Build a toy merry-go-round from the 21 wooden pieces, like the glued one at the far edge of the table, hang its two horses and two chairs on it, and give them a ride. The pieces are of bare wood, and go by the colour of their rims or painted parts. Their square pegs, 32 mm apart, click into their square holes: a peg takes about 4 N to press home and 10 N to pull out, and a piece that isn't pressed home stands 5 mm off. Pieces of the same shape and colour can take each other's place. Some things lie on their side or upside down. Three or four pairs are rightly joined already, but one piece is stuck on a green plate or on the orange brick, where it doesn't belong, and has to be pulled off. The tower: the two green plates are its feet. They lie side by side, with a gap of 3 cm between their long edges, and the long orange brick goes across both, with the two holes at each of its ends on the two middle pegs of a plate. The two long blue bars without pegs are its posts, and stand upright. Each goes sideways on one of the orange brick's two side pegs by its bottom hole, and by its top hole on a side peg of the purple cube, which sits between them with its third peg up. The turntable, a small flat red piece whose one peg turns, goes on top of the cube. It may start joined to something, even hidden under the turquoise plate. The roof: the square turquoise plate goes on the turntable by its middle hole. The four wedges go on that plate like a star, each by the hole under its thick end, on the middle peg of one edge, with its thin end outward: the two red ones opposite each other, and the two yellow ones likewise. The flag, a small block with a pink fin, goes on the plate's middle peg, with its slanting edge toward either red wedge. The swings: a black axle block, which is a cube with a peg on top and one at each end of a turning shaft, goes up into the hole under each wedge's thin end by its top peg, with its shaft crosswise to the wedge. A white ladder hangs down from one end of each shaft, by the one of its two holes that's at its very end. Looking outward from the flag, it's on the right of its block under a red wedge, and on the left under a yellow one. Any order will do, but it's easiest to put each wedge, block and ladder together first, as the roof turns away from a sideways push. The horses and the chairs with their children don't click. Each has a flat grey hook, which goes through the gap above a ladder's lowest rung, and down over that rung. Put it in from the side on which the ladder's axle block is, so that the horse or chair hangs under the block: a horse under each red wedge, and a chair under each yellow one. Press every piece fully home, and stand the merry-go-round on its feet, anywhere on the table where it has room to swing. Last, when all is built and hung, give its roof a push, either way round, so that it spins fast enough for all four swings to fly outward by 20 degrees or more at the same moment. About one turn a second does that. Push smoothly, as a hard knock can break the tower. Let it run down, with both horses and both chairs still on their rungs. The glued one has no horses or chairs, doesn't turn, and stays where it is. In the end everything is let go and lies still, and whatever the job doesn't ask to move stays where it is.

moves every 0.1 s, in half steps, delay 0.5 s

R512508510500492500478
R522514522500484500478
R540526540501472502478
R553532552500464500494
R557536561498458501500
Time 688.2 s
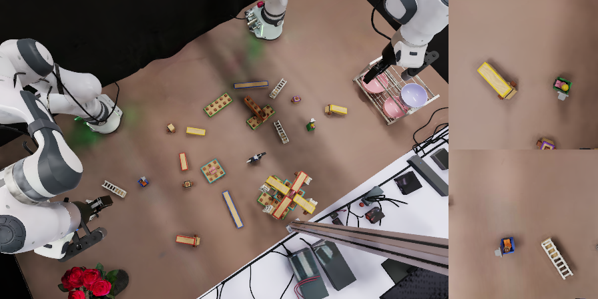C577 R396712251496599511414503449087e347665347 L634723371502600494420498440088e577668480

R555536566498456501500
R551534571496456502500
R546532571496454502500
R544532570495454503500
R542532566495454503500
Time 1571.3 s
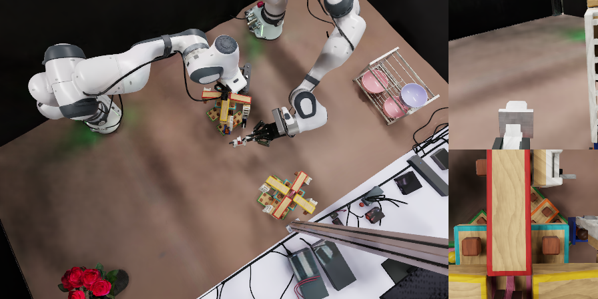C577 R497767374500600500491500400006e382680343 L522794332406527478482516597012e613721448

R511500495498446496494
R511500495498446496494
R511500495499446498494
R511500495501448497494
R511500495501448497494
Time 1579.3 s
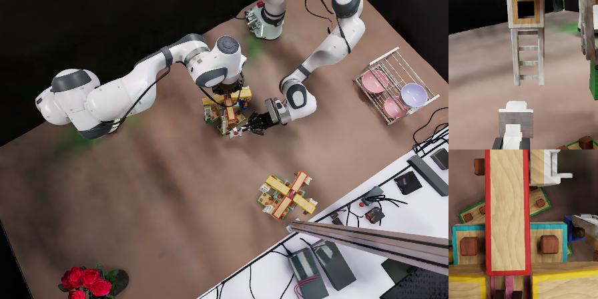C577 R499767373501600500598499521006e387690330 L517808348407524473477516596012e621726454

R495502498 L479492504506500499490
R495502498 L479492504507500501490
R495502498 L483492502505498502490
R495502498 L485492501
R495502498 L487492500
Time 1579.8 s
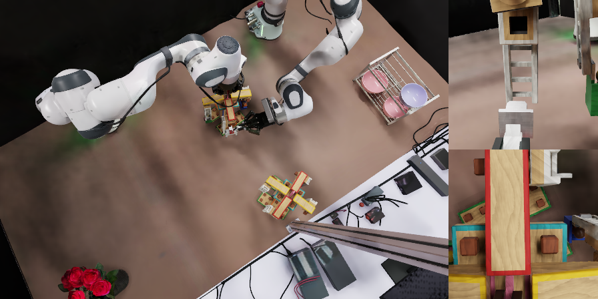C577 R499767373501600500598499521006e387690330 L512807349406523475478515596012e620726452

R495502498 L487494502
R495502498 L489494501
R495502498 L492494502
R495502498 L494492501
R495502498 L496492500
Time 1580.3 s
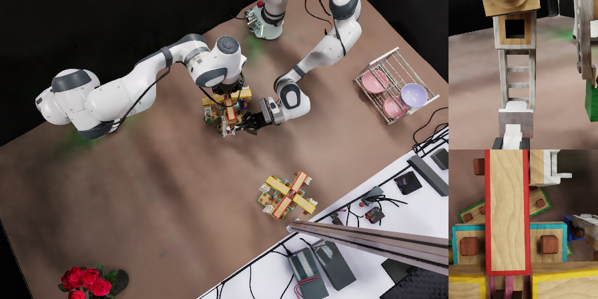C577 R499767373501600500598499521006e387690330 L509807349406524475478514597012e619726451

R495502498 L496492500
R495502498 L496492500
R495502498 L496492502
R495502498 L499496503
R495502498 L500498504
R495502498 L500500504
R495502498 L500500504
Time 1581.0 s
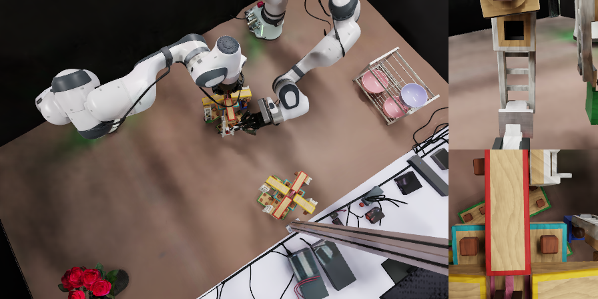C577 R499767373501600500598499521006e387690330 L508807349406524475478514597012e618727450

R495502498 L500500504
R495502498
R495502498
R495502498
R495502498
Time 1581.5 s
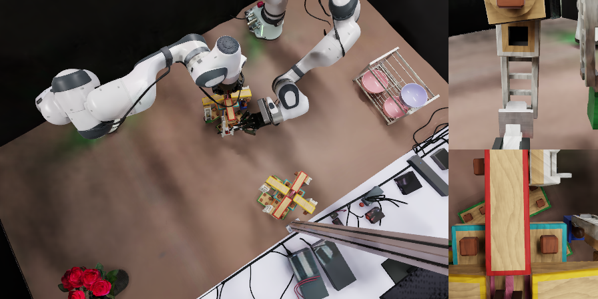C577 R499767373501600500598499521006e387690330 L507806348406523475477512597012e618727450

R495502498
R495502498
R495502498
R495502498
R495502498 L500500500
R495502498 L496500502
R495502498 L494500501
R495502498 L493500499
R495502498 L493500499
R495502498 L494502496
R495502498 L492502497
R495502498 L491502496
R495502498 L489504496
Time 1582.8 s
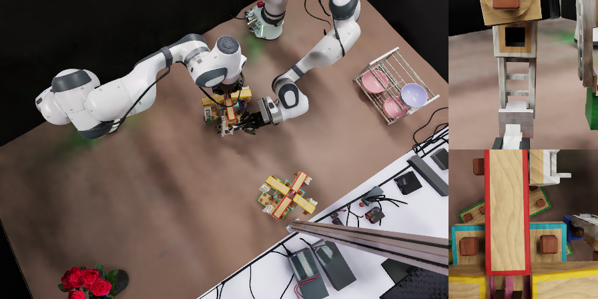C577 R499767373501600500598499521006e387690330 L507806349406523475477512597012e619727450

R495502498 L488504495
R495502498 L488504495
R495502498 L487504493
R495502498 L486504494
R495502498 L485506492
R495502498 L486506494
R495502498 L487506493
R495502498 L489506492
R495502498 L492506493
R495502498 L492506493
R495502498 L492506493
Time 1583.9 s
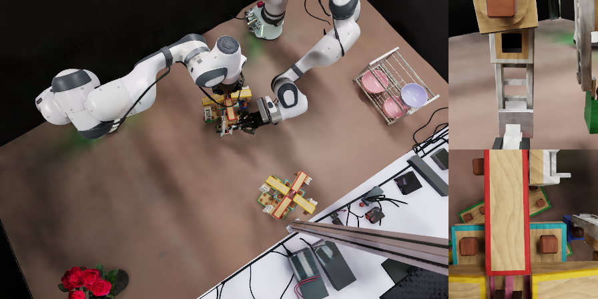C577 R499767373501600500598499521006e387690330 L506805349406523475477512597012e618727450

R495502498 L494504492
R495502498 L496502491
R495502498 L498502492
R495502498 L502502495
R495502498 L504502496
R495502498 L504502500
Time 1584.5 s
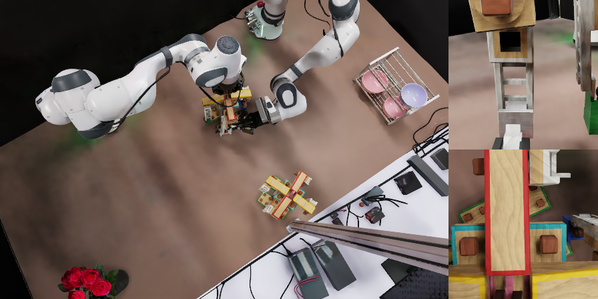C577 R499767373501600500598499521006e387690330 L505806349406524475477512597012e618727450

R495502498 L504502503
R495502498 L502502504
R495502498 L502502504
R493502499 L502502504
R493502499
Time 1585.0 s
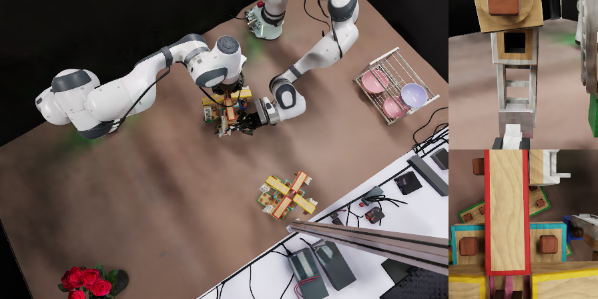C577 R499767373501600500598499521006e387690330 L504805348406523475477512597012e617728449

R493502499
R493502499
R493502499
R493502499
R493502499
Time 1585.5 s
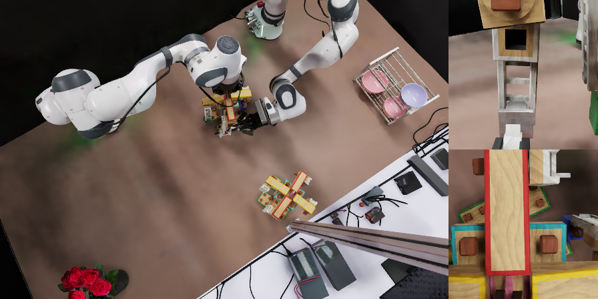C577 R499767373501600500598499521006e387690330 L504806348406524474477512597012e617728449

R493502499
R493502499
R493502499
R493502499 L496498502
R493502499 L496498500
R493502499 L493498499
R493502499 L490498498
R493502499 L490498498
R493502499 L489498496
R493502499 L491498496
R493502499 L493498495
R493502499 L495500494
R493502499 L496500493
R493502499 L496504493
R493502499 L496506493
R493502499 L497510495
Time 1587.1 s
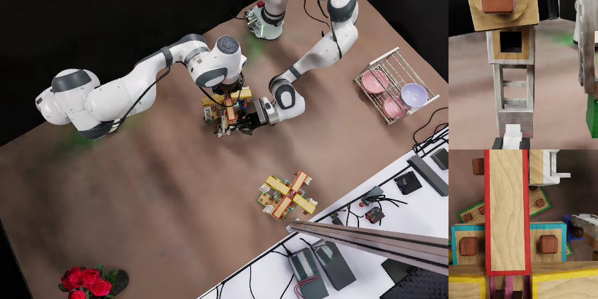C577 R499767373501600500598499521006e387690330 L503806348406523475478512597012e617728448

R493502499 L499512494
R493502499 L499514494
R493502499 L499516494
R493502499 L499516494
R493502499 L499514494
R493502499 L500512496
R493502499 L500510496
R493502499 L500510496
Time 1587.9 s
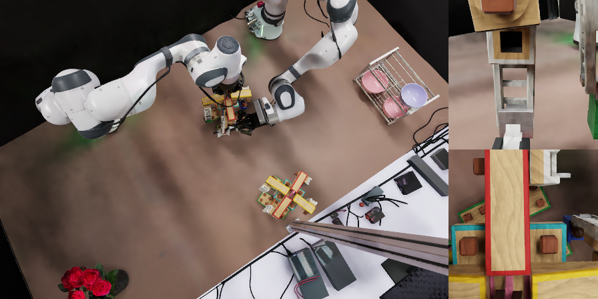C577 R499767373501600500598499521006e387690330 L503806348406523476478512597012e616728448

R493502499 L500508496
R493502499 L498506496
R493502499 L499504498
R493502499
R493502499
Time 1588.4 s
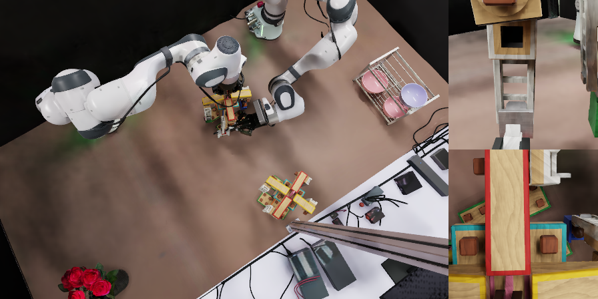C577 R499767373501600500598499521006e387690330 L503807348406524475478512597012e616728448

R493502499
R493502499
R493502499501498502517 L500502500500500500519
R493502499501498502517 L500500500500502500519
R493502499501498502517 L500500500500502500519
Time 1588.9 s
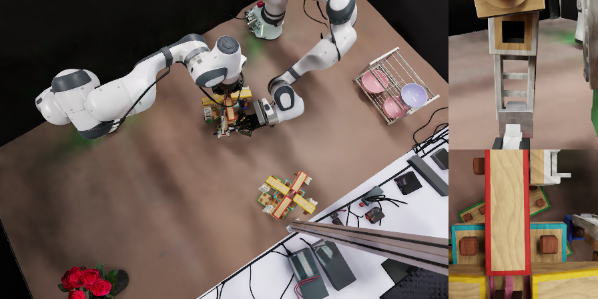C577 R499767373501600500598499521006e387690330 L502808347406523475477512597012e616729448

R494500501501498502507 L500500500500502500509
R492498502
R490498503
R490498503
R490498503
R490498503
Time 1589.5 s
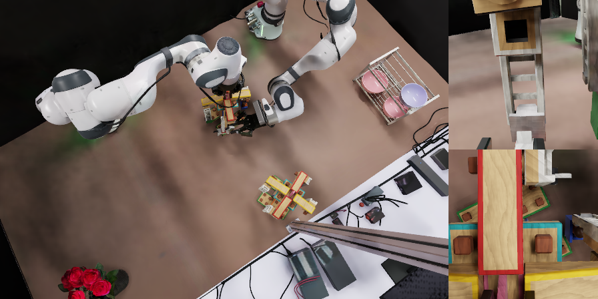C577 R499767373501600500598499521023e387690330 L502808347406523475477512597031e616729447

R490498503 L500498504
R492498502 L500498504
R492498502 L500498504
R493498499
R495482498
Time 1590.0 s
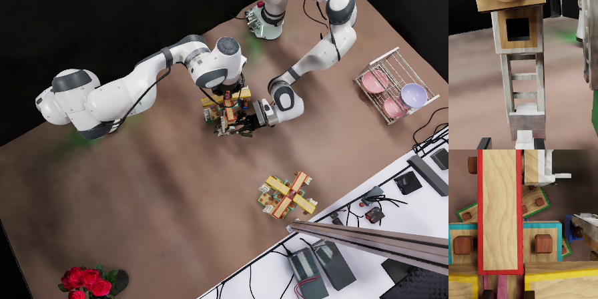C577 R499767373501600500598499522023e387690330 L502808347406524475477512597031e616729447

R496464497
R500446496
R504428491
R508416489
R509410487
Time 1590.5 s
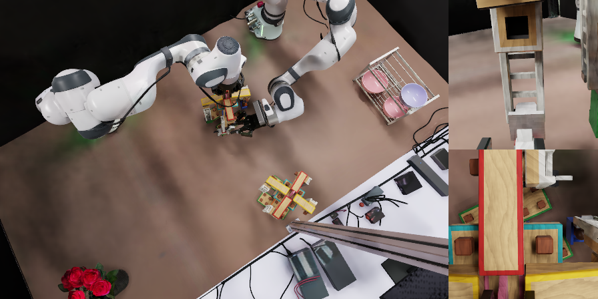C577 R499767373500600501598500522023e387690330 L502808347406523476478513597031e616729447

R509402487
R510394488
R513414489
R513412491
R514416493
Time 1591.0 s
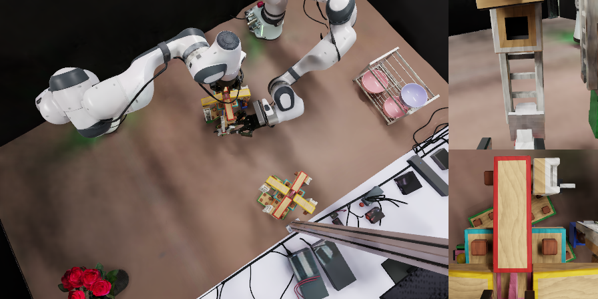C577 R497761375498600502597501522023e386689330 L502808347406523476478513597031e616729447

R514416493
R514428493
R514436493
R513446491
R513454489
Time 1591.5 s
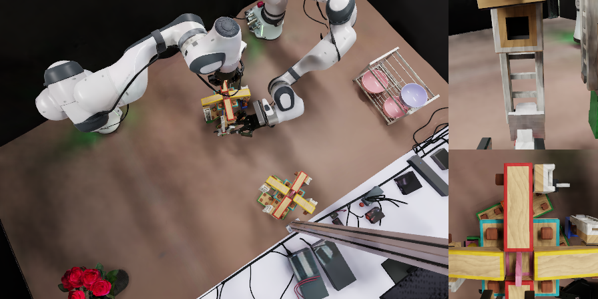C577 R497746374499600501597501523023e385686334 L502808347406523476478512597031e616729447

R514458488
R514464488
R514466488
R513468487
R513470487
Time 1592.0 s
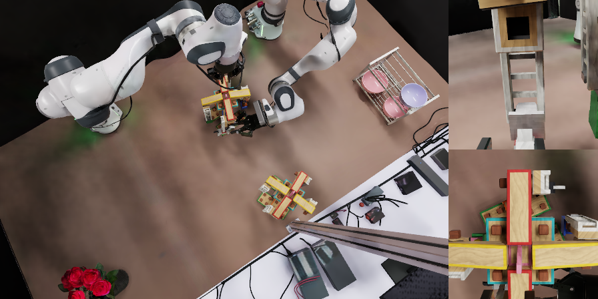C577 R497735374499600501597501523023e386684338 L503808347406523476478512597031e616729447

R513472487
R513476487
R512482487
R511486486
R511488486
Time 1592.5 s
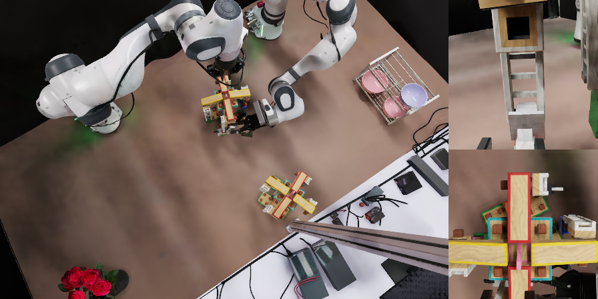C577 R497730375499600501597501523023e387684339 L503808347406523476478512597031e616729447

R510488484
R510488484
R509490487
R507492492
R504496498
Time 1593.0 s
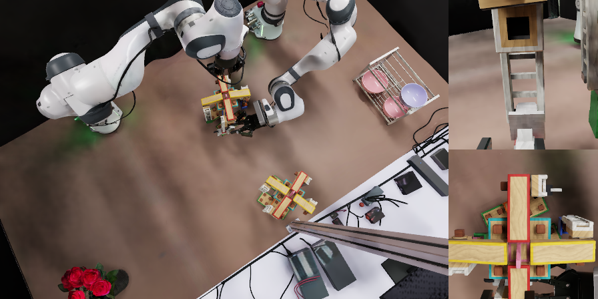C577 R497729375499600502597501523023e387684340 L503808347406523476478512597031e616729447

hold
hold
R500504500
R500504500
hold
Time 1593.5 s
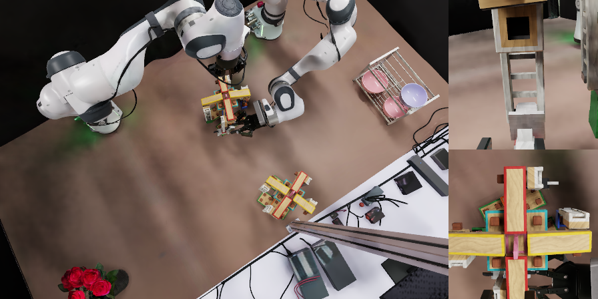C577 R498727373500600500598500522023e387684341 L503808347406523476478512597031e616729447

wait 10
R497506499498502501500e498498501
R492516493495504503500e494492505
R481532480487510506500e484482513
R469548460479518508500e471470523
R454558436470528511500e455454536
R438562408462538510500e437440549
R419560377458548510500e420430560
R397550343457560508500e402424569
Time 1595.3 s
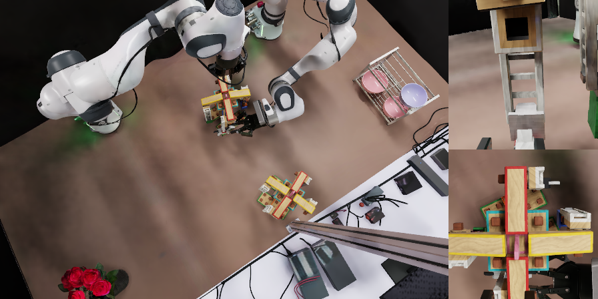C577 R498728373499600500598501522023e387684342 L502808347406523476478512597031e616729447

R372536316458570505500e388420576
R348518299462578499500e374422583
R326500294466586495500e361428589
R304486300474592488500e352436597
R351484367480566487500e385454580
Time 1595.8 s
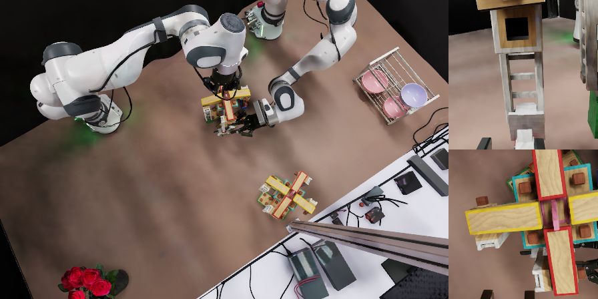C577 R489741360486598488599514503023e381679346 L502808347406523476478512597031e616729447

R344480384485568483500e382464581
R337480402490572476500e376474582
R319482402495580471500e366480585
R313482408500582464500e358488587
R325484431504578462500e360498586
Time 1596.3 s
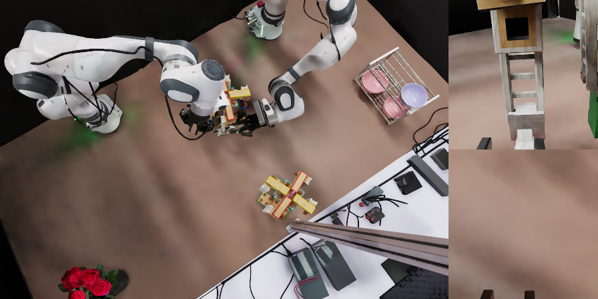C577 R465746326475595481589516458023e365668355 L503808347406523476478512597031e616729447

R351490461505568462500e369506579
R382498483505556466500e387512570
R417504499504544471500e410514556
R453506508501530479500e435512539
R481506512498518487500e461510524
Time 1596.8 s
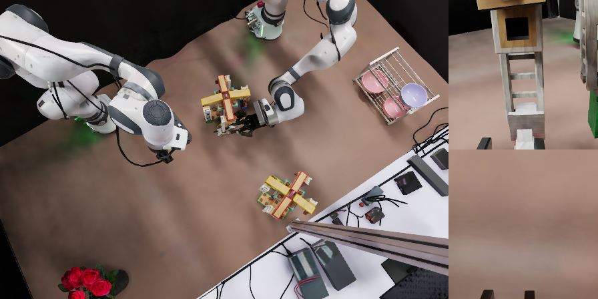C577 R431741300480598493557505418023e344663367 L503808347406523476478512597031e616729447

R501504511496510493500
R509502509496504496500
R510502506
R509500504
R509498504
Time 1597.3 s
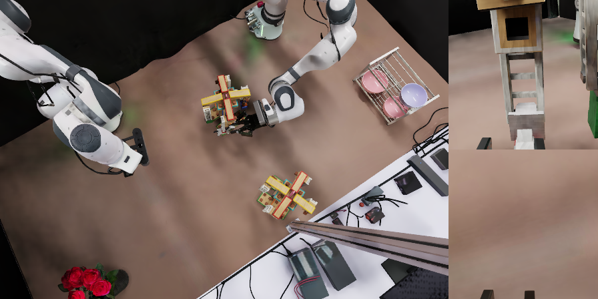C577 R409740294497600502529503404023e327664377 L503808347406523476478512597031e616729447

R504498504
R502498504
hold
R496498500
R496500497
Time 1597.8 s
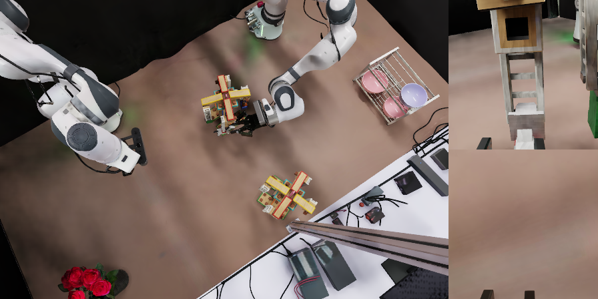C577 R410741295499600501528502404023e325665378 L503808347406523476478512597031e616729447

R498500496
hold
hold
hold
hold
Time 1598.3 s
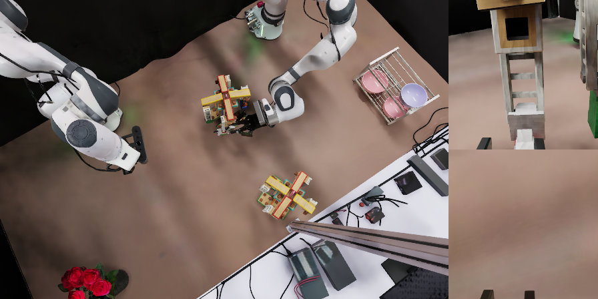C577 R410741296500600500527500404023e324665379 L503808347406523476478512597031e616729447

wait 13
R502516499 L515496504
R502530499 L530492507
R502554499 L548488512
R500574500 L561482519
R498584501 L556482523497508495500
R496584502 L548482525494514487500
R495570503 L536480522490522480500
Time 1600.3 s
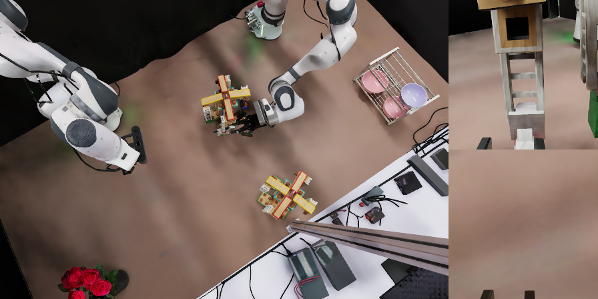C577 R410741296500600500527500404023e324665379 L503808347406523475478512597031e617729448

R496556502 L527480522489528474500
R496540502 L522476522487532466500
R496530502 L523474520486536462500
R498518501 L522468513483538457470
R498510501 L521466510482540455470
